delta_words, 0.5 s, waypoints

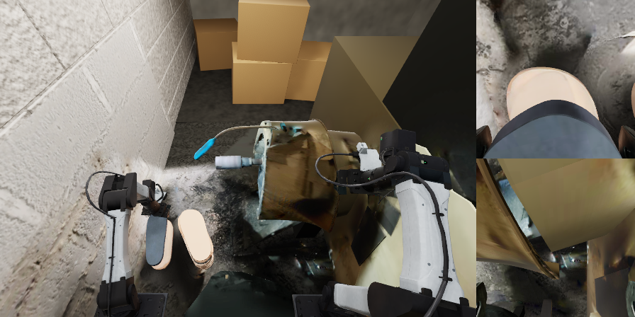R 362 522 355, 1 90 44, 100 0 -3, 98. L -385 1048 515, 4 99 14, 99 -2 -11, 88. Camera 1170, 2 75 66, 100 -3 0

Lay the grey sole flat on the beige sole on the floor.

R right 0 open 1 L down 56 away 10 tipaway 3 cw 1 close 41
